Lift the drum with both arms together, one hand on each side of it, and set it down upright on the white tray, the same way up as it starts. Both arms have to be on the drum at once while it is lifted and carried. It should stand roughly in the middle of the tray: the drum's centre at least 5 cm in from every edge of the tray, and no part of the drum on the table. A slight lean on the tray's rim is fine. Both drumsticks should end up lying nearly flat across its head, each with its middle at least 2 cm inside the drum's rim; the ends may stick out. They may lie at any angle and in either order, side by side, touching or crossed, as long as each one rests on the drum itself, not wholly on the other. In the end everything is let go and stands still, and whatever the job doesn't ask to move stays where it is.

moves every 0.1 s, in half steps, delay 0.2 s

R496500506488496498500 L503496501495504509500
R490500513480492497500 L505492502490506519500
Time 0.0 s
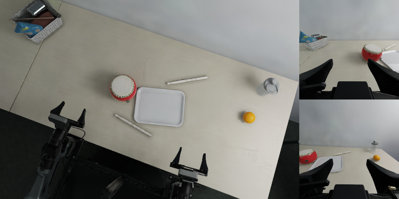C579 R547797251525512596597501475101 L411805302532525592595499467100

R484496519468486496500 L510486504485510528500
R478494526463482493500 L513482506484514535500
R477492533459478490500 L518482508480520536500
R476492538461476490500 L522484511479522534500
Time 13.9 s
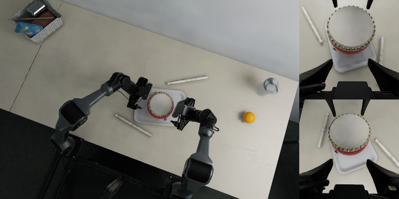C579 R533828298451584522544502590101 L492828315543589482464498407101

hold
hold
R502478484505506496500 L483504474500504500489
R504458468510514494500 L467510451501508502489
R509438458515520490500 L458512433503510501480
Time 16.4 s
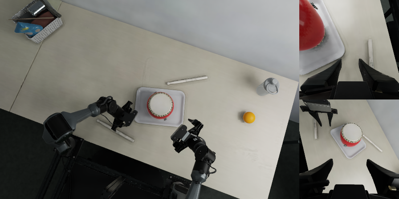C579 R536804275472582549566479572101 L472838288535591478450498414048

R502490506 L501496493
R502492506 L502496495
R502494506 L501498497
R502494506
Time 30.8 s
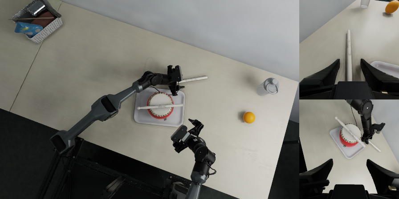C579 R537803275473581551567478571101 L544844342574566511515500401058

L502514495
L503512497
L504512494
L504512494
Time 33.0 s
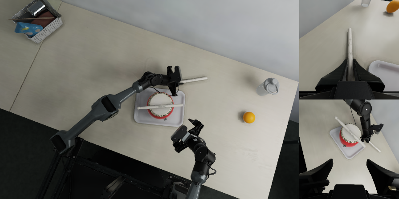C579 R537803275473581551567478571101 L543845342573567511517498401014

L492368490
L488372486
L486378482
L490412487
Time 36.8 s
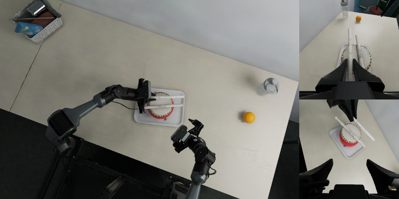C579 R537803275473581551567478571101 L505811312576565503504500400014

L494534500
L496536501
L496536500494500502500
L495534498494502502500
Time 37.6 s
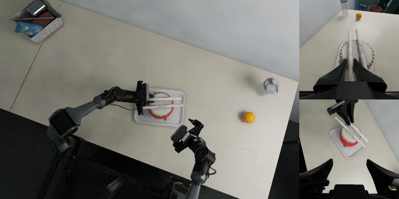C579 R537803275473581551567478571101 L504817312577564504504502400021

L495520498494500502500
L495518498494500502500
L495498498
L497476497
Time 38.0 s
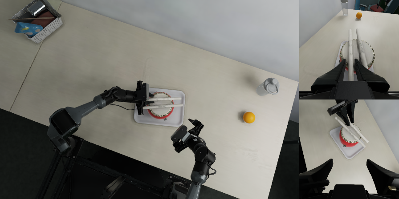C579 R537803275473581551567478571101 L503818312576565504504502400024

L493444494496502501510
L493414492500502500510
L466392479501502497520
L439388466501502497515
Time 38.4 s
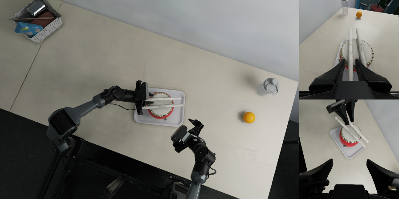C579 R537803275473581551567478571101 L502815312575566503505499400031

L449424471500502500507
L471466482
L488496492
L494502496
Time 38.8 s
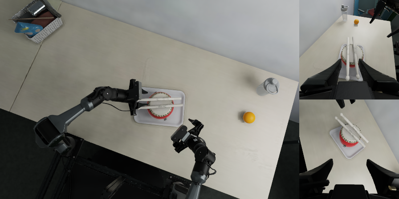C579 R537803275473581551567478571101 L496799309576564503504500400048

L495500498
L497498497
L497498497
L497498499
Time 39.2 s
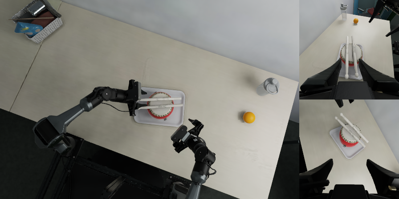C579 R537803275473581551567478571101 L495799308576565502504499400048

hold
hold
hold
hold
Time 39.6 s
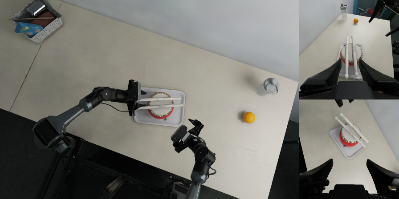C579 R537803275473581551567478571101 L495799308576565502504499400048

hold
hold
hold
hold
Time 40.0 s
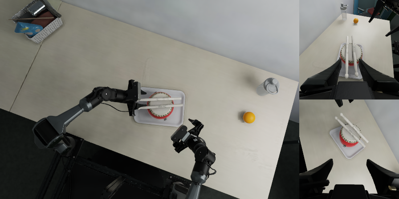C579 R537803275473581551567478571101 L495799308576565502504499400048

hold
hold
hold
hold
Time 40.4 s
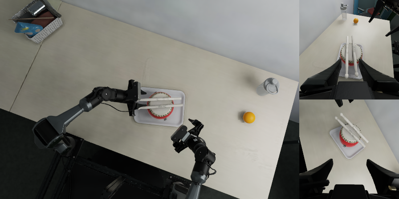C579 R537803275473581551567478571101 L495799308576565502504499400048

hold
hold
hold
hold
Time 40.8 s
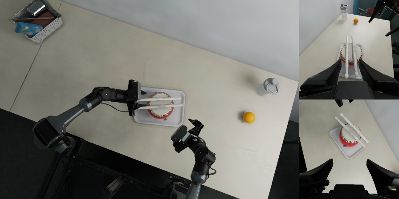C579 R537803275473581551567478571101 L495799308576565502504499400048

done
